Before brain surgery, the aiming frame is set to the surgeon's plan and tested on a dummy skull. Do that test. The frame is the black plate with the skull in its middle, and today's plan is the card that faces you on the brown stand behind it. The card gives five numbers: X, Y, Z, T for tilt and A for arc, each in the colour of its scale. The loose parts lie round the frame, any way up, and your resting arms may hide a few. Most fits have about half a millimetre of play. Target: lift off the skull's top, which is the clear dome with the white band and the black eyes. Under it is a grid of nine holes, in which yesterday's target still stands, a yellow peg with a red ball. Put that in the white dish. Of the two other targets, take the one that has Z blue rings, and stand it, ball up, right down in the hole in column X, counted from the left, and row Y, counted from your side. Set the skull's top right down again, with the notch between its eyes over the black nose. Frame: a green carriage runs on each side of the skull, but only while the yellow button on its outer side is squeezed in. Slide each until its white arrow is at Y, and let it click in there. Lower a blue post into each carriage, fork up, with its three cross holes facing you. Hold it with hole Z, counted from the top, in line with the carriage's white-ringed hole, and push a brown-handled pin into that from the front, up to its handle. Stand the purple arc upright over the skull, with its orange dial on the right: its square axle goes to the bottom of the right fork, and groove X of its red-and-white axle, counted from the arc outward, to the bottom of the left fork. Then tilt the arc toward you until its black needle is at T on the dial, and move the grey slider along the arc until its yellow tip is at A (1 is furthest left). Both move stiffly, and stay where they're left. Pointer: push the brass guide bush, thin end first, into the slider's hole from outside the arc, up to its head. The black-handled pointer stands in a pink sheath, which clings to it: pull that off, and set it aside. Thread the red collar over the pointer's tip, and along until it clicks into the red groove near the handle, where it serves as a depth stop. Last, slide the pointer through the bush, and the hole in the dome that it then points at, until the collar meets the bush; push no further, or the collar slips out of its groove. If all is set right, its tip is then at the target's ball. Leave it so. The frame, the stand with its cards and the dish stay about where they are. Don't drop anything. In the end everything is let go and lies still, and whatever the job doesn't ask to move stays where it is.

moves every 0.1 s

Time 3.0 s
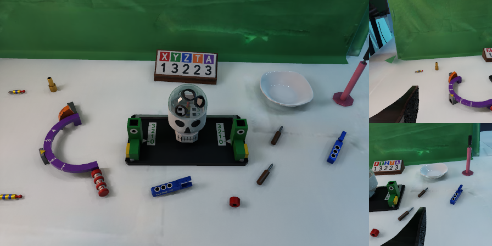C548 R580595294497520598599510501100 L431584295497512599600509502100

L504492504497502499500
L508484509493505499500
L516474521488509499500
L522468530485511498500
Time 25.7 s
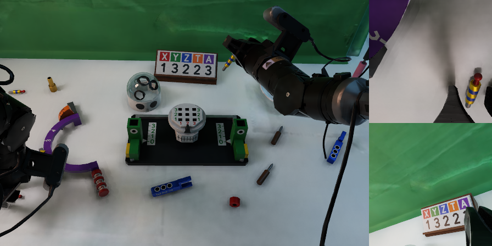C548 R532595387478528593583556503006 L422636322466594499503499400029

R526522518487505508495 L500501500500500500470
R529524518485505509495 L500501500500500500470
R523520514488504507495 L501501500500499500486
R526522514486505508495 L501501500500499500493
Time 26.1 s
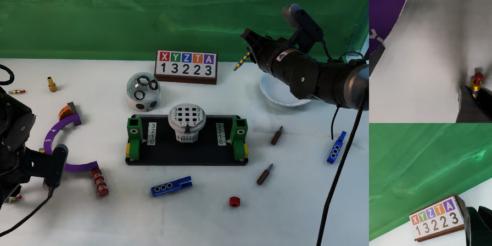C548 R540600392479538590576564491006 L422636321466594498503499400008

R528525515485506508495 L501501500500500500493
R533529515482508509495 L500501500500500500493
R536531514480509509495
R535531512480509509495
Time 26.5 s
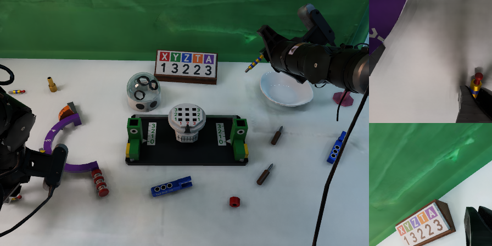C548 R550607397483552584568568472006 L422636321466594498503499400008

R533531509480509510495
R532530507480510509495
R532530504479511507495
R531529501479512506495 L500495500
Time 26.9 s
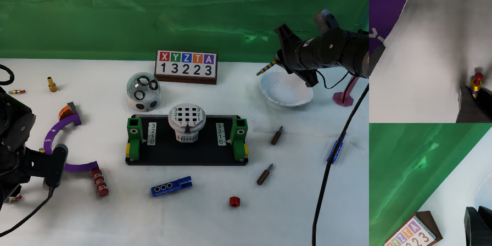C548 R559614400485566573556567451006 L422636321466594498503499400008

R532528499479513504495 L501490501
R532525497479514503495 L501483500
R532524495479515501495 L501476501
R529522493482515499495 L500478501
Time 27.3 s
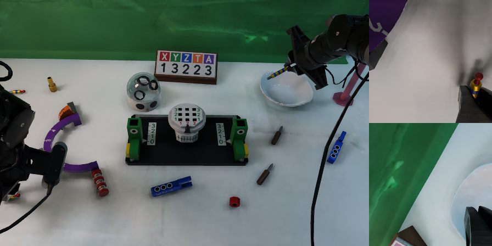C548 R568619399492580560545556431006 L422634322465594498503499400008

R526522492485514498495 L501483501
R518524494490510498495 L501487501
R512524496494506499495 L501489501
R508522497496503499495 L501489501
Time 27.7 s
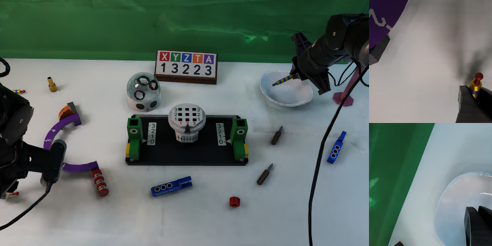C548 R571624398497585552539549422006 L422633322465594497503498400008

R507517498498502499495 L501489501
R507516498 L501491501
R506517498 L500495500
R506518498 L500498500
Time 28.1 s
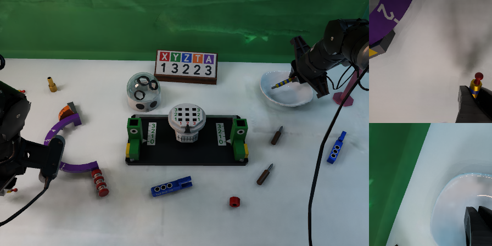C548 R571626398497585553539549422006 L422631322466594498503499400008

R506519498
R506520498
R506517497497501499495
R506514497
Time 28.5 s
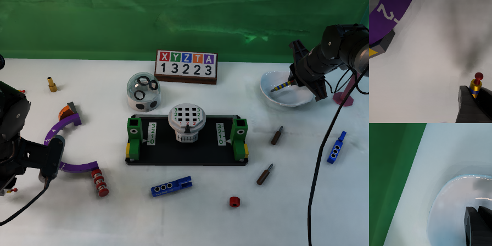C548 R572629398498585552539549422006 L422630322466594498503499400008

R505511497
R506510497
R505509497
R506509497
R505508497
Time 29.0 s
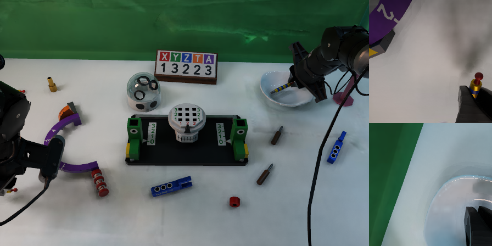C548 R572631398498586552539548421006 L422630322466594498503499400008

R504506498
R503504498
R501503498
hold
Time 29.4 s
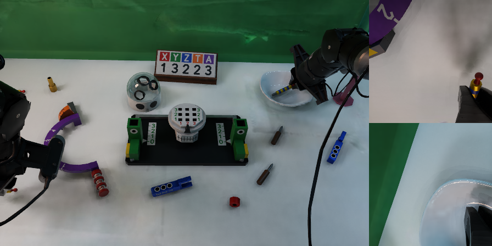C548 R573632398499586551538547421006 L422630322466594498503499400008

hold
hold
hold
R500499500500500500516 L504497505503499499492
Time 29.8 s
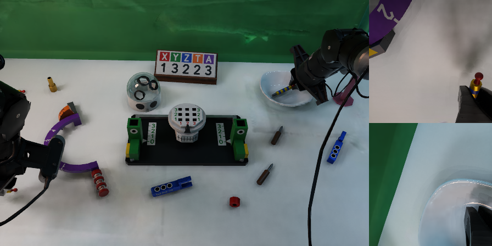C548 R573632398499586551538547421008 L422630322466594498503500400008

R500499500500500500516 L508494511505499498492
R500499500500500500511 L517488520510498496492
L524484528513497495492
L521487524512497495492
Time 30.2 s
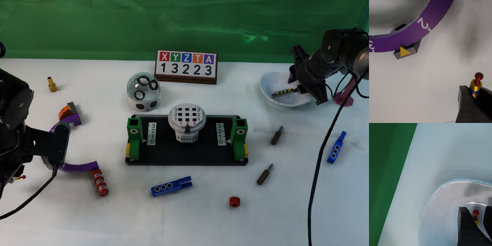C548 R573632397499586551538547421020 L426626328469595506505508400008

R500492500 L523486524512496494492
R500484500 L527484526513496493492
R500480501 L528483526514496492492
R500472503 L530482527515496491492
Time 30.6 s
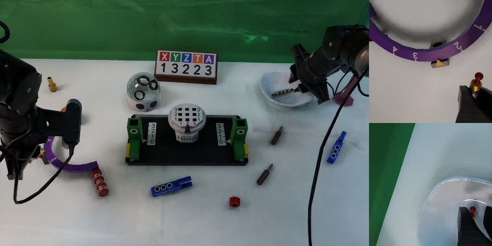C548 R573630396499587549538545420020 L433621335475595517511520403008

R500468503 L532482527515496490492
R500472503 L529485523513496490492
R493475498503495500500 L532484523514496489492
R486477493503491499500 L535483523515495487492
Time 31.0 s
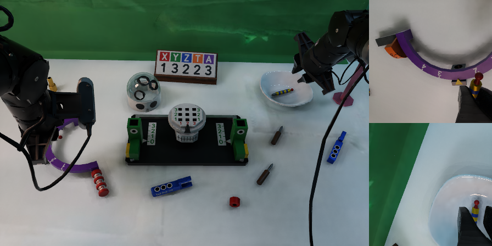C548 R573623396499587550540546421020 L442616342484594529518532407008

R485482493503491499500 L530485520513496489492
R477484489503486499500 L532485520513496487492
R471485484504482498500 L536484520514495485492
R474488487504485499500 L529487516511496488492
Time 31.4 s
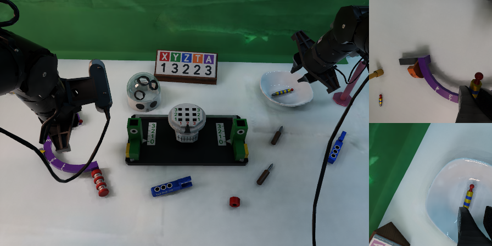C548 R569619391494586550552545427020 L452612347494591541527541413008

R472486484505484498500 L531487516512496486492
R471485480505481498500 L533487516513495484492
R470485472506478497500 L538487517514494481492
R469484469507477496500 L540489515513493479492
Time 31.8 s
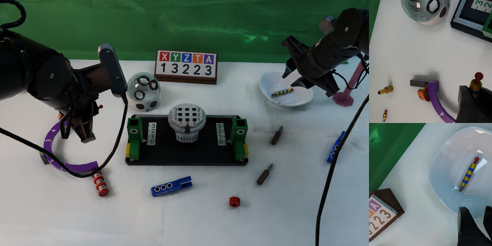C548 R562615382487585550567545441020 L462608352506585552538546420008

R471485467508478496500 L537493513512493479492
R472486465508479496500 L535495512511493478492
R480489476507485497500 L525496508508495484492
R483491475507486497500 L523498507507495485492
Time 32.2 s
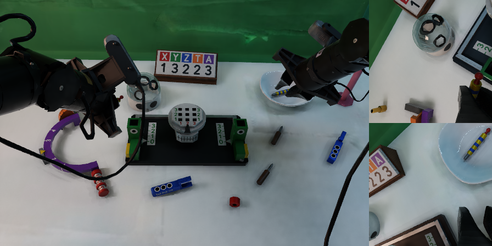C548 R555612371480584551580544459020 L471606355518577561553545428008

R483492471508485496500 L523500507507494484492
R485493475507487497500 L520501506506495485492
R486493472507486496500 L520503506506494484492
R487494468508485495500 L521506506505494484492
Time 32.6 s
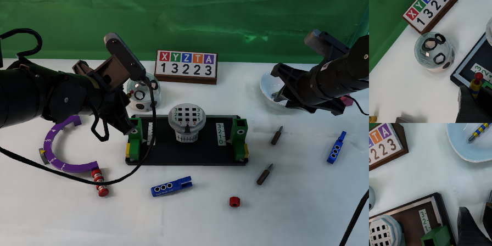C548 R552611361477582552587541474020 L476605357526569568564541435008

R489495471507487496500 L519506505504495486492
R491497469508487495500 L518506505504495485492
R493498466508487495500 L518507505505494484492
R494499468508488495500 L517507505504494484492
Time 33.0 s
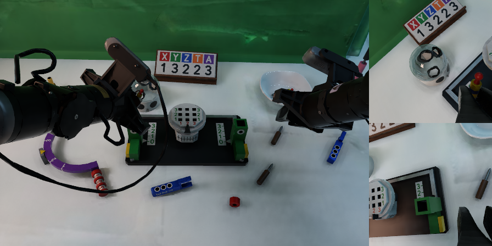C548 R551611350474581553592537488020 L481606358531562572572534440008

R494498482506493497500 L519507506505494482492
R495496495504497499500 L522507508505494480492
R496495501503499500500 L528506510506494478492
R497496502 L531505512506495477492
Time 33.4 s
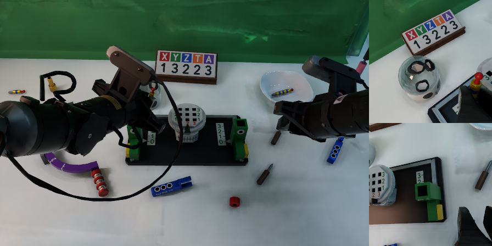C548 R550611345473580554593535494020 L487608361537551578582522447008

R496496502 L531504512505496479492
R496497502 L528502511504497482492
R497497502 L525499510504498486492
R498498501 L521497509504499489492
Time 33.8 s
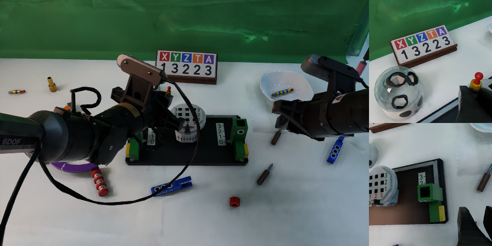C548 R550611345473579555593535495020 L496610364543540581587507451008

L517498507503500491492
L513501505502500493492
L510504503502500495492
L509507502502500497492
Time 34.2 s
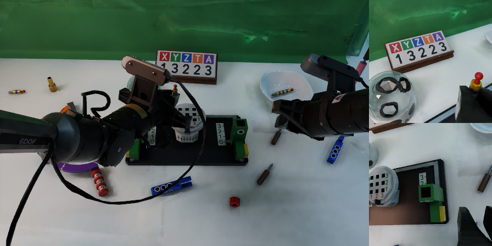C548 R549610346473579556593535495020 L499610366544537582587503452008

L508508502501501497492
L507508502501501497492
L507505501502501497492
L506502501502500498492
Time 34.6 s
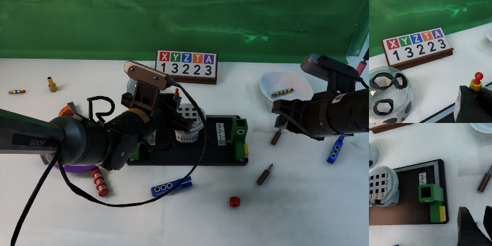C548 R549610346473579556593535495020 L500613366544537582588501452008

L505500501
L505500500
L504500500
L504501500
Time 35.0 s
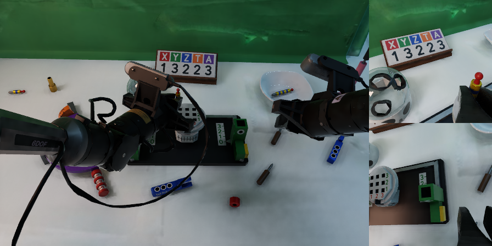C548 R549610345473579556593535495020 L500613366545536582588501452008

L503500500
L502500500
hold
hold
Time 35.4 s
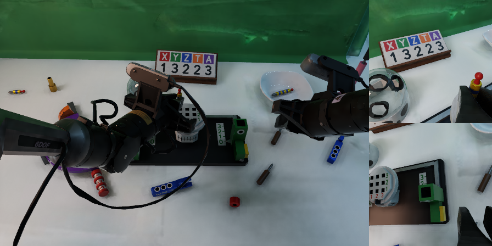C548 R549610345473579556593535495020 L501613366545535582588501452008

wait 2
L501501500
L502502500
L502504500
L501504500
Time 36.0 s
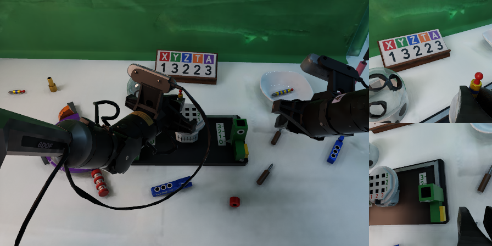C548 R549610345473579556593535495020 L501613366545535582588501452008

L500503500
hold
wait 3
L500501500
L500503500
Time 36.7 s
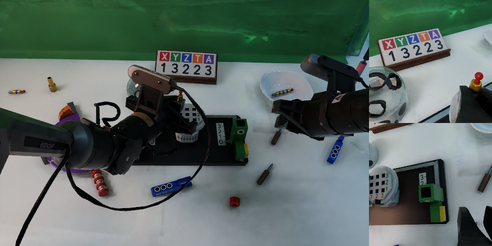C548 R549610345473579556593535495020 L501614366545535582588501452008

L500503500
L500503500
L500503499
L500503499
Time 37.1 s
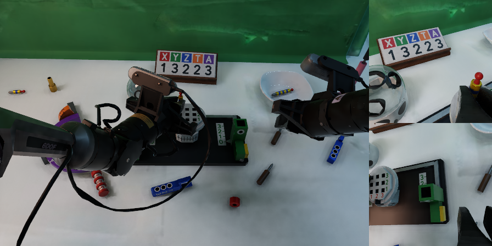C548 R549610345473579556593535495020 L501615366545535582588501452008

L500504499
L500505499
L500504499
L500504499
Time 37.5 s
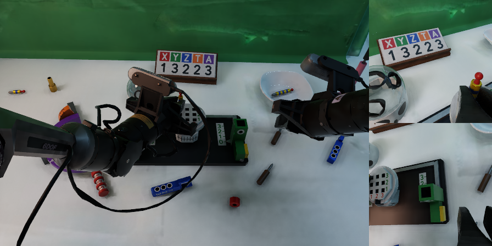C548 R549610345473579556593535495020 L501615366545534583588501452008

L500504499
L500504499
L500504499
L500504499
L500504499
L500504499
L500503499
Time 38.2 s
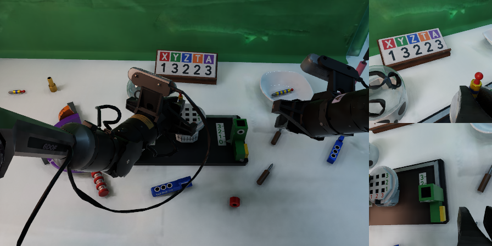C548 R549610346473579556593535495020 L501615366545534583588501452008

L500503499
L500503499
L500503499
L500503500
L500503499
L500503500
L500503500
L500502499
L500502500
L499500500
L500497500
L500495500
L499494500
L499492500
L499490500
L499490500
